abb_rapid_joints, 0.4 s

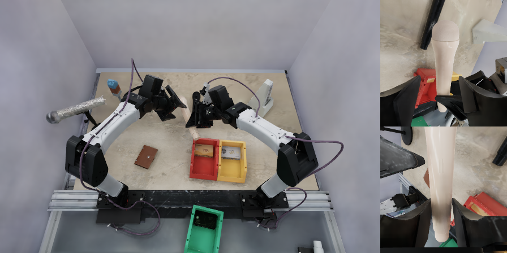R joints 33 91 69 -24 -26 37, 286 7 174, 27 72 -65, 25 -70 -67, 36. L joints -26 90 76 -35 12 -60, 343 65 198, 48 -48 -73, 30 -70 65, 67. Camera -152 13 951, 48 0 -88, 0 -100 0
T_ROB_R: MoveAbsJ [33.0,90.9,69.2,-24.2,-26.1,36.9], vmax, fine, tool0;
T_ROB_R: g_MoveTo 36.4;
T_ROB_L: MoveAbsJ [-26.4,90.0,76.0,-35.0,12.3,-59.8], vmax, fine, tool0;
T_ROB_L: g_MoveTo 66.8;

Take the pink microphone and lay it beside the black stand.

T_ROB_R: g_MoveTo 0.0;
T_ROB_L: MoveAbsJ [-26.6,96.4,79.4,-32.1,15.1,-58.3], vmax, fine, tool0;
T_ROB_L: g_MoveTo 65.7;
